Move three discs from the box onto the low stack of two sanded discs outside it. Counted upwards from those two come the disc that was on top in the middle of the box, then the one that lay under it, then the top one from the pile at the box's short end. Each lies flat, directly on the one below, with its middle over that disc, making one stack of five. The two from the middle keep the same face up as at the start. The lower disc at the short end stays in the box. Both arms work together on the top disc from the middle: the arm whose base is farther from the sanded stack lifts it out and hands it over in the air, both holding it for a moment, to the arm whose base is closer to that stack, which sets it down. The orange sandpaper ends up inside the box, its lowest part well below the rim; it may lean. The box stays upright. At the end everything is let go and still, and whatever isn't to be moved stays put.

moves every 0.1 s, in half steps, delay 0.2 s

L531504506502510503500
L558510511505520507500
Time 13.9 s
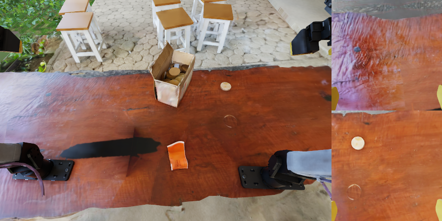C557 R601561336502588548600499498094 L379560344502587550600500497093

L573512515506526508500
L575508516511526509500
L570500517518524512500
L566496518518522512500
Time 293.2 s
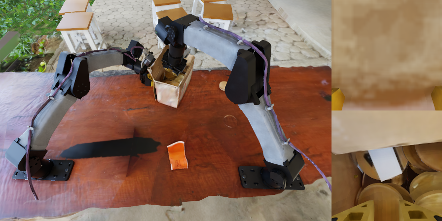C557 R506614378492595531585523452020 L495620377590516460460499408081

R501506497
R501506497
R501506497
R501506497
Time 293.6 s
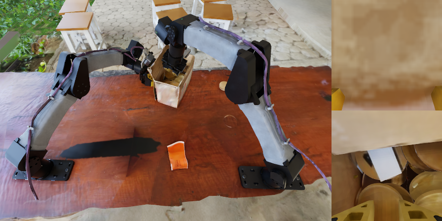C557 R506614378492595531584523451020 L495620377590516460460499408081

R501504497
R501504497
R501504497
R501504497
R501504497
R501504497
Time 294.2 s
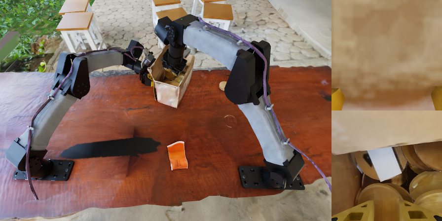C557 R506614378493595531584523451020 L495620377590516460460499408081

R501504497
R501504497
R501504497
R501504497
R501498497
R501492497
R504488499
R507484500
R513484501502500503500
R515484504503500505500
R519484506505500507500
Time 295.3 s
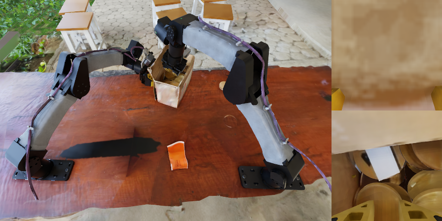C557 R507614378494595530585521451020 L495620377590516460460499408081

R522484507505500507500
R521486505503498505500
R521490505
R519492504
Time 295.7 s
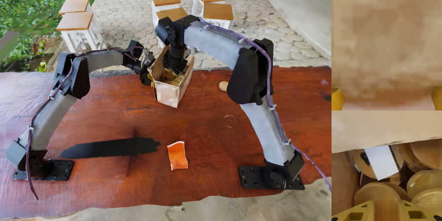C557 R507614378492595532584523451019 L495620377590516460460499408081

R521496505
R519498504
R518500505
R518502505
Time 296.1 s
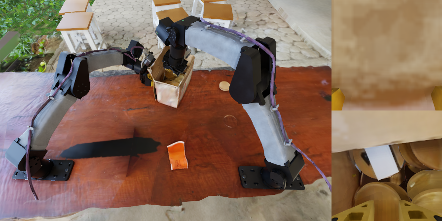C557 R507614378492594533584524452019 L495620377590516460460499408081

R516504506
R515506507
R515506507
R515506507
R515506507
R515506507
R515506507
R515506507
R515506507
R513506505
R515506507
R512500506
R508492504
R505486504
R504478502
R504474502
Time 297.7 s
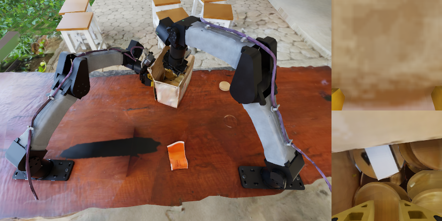C557 R507614377492594533584524452019 L495620377590516460460499408081

R504468502
R507470507
R509470513506500508500
R507472517507500510500
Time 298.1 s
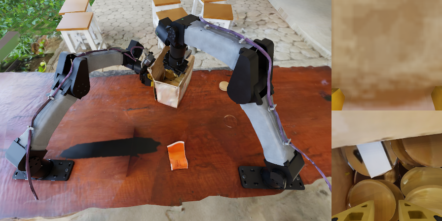C557 R508614376495596529585520451019 L495620377590516460460499408081

R504474517510500510500
R504476517510500510500
R504478517510500510500
R504478517508500509500
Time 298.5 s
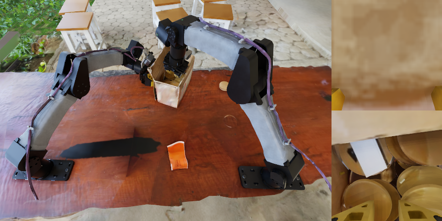C557 R509615375495596528585519451019 L495620377590516460460499408081

R506478515506500508500
R506476515506500508500
R506476515506500508500
R506476515506500508500
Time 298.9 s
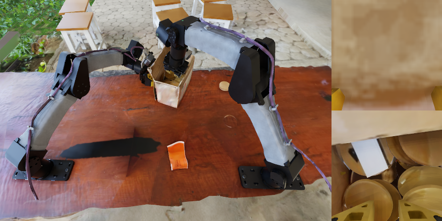C557 R508615376494596529585520451019 L495620377590516460460499408081

R506476515506500508500
R506478515506500508500
R507478514507500507500
R506478513508500504500
R506478513507502503500
R506480513507502500500
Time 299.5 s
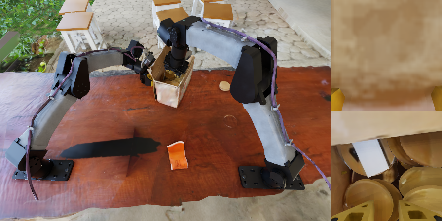C557 R508615376491596528585522452019 L495620377590516460460499408081

R507480510507502500500
R505482511507502500500
R502484506
R497486502
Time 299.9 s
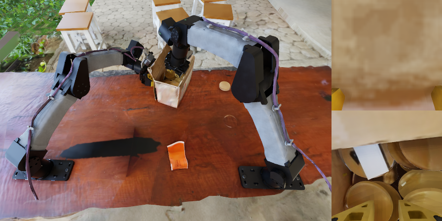C557 R509614376491595529584523452019 L495620377590516460460499408081

R493490497
R491490497
R489490495
R489492495
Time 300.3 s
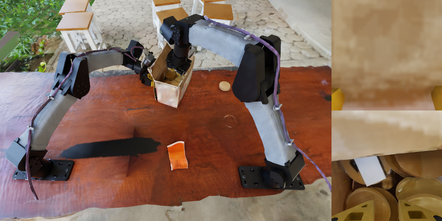C557 R511614378493595531584522451019 L495620377590516460460499408081

R489492495
R492494496
R493496497
R493500497
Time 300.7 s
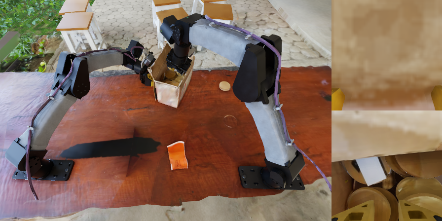C557 R511613378492595531584523451019 L495620377590516460460499408081

R493502497
R493502497
R492502498
R490506500
R489508502
R488512504
R486516505
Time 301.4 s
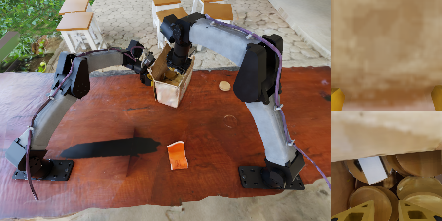C557 R511612378492595532584523451019 L495620377590516460460499408081

R485524503
R485530503
R483538504
R485544503494500499500
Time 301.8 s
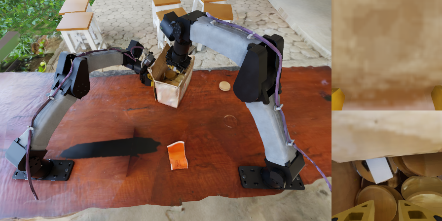C557 R510610379491594534584526452019 L495620377590516460460499408081

R485552503493500497500
R487562502491500497500
R483566504491500497500
R483568507491500497500
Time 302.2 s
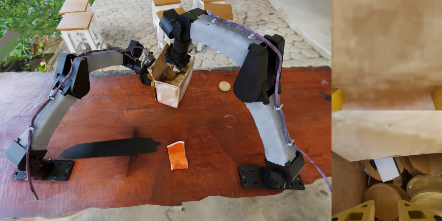C557 R509608380489593535583528452019 L495620377590516460460499408081

R483566507491500497500
R485562503492500496500
R487560502492500496500
R488562501492500496500
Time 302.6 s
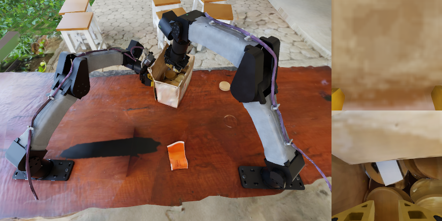C557 R508610381489593535583528452019 L495620377590516460460499408081

R489564502492500496500
R500500500500500500500
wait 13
R503502498
R508500497
R511498495
R514492495
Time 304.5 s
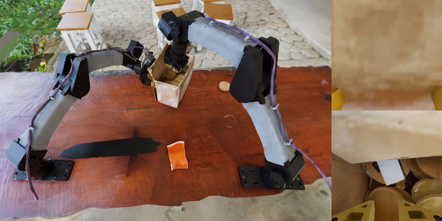C557 R508610380489593535584527452019 L495620377590516460460499408081

R513482498
R511476502504500502500
R508478504
R506484505
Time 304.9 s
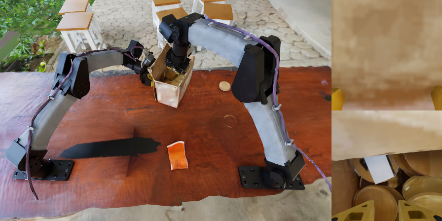C557 R509612378491594533584525452019 L495620377590516460460499408081

R506486505
R506486505
R505486507
R505486507
R503486505
R503488505
R503492505
R502500503
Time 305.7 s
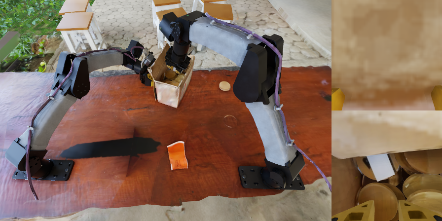C557 R509610378490594534584526452019 L495620377590516460460499408081

R502504503
R502506503
R502506503
R501506502
R500506500
